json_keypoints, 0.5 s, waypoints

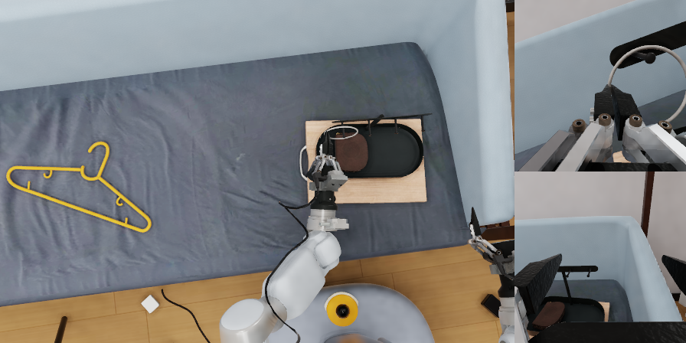R 373 -271 361, 100 3 -1, 3 -100 -6, 97. L 610 26 177, 98 -18 11, -13 -93 -33, 3. Camera 325 245 1459, 17 -3 -99, -13 -99 0
{"right": {"points": [252.7, -274.8, 361.4, 371.0, -212.8, 363.8, 374.3, -330.0, 357.2]}, "left": {"points": [492.4, 47.5, 163.9, 608.2, 15.1, 172.8, 611.4, 37.0, 180.6]}}

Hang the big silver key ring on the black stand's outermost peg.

{"left": {"points": [492.2, 46.5, 164.6, 607.1, 6.5, 169.9, 612.5, 45.7, 183.5]}}
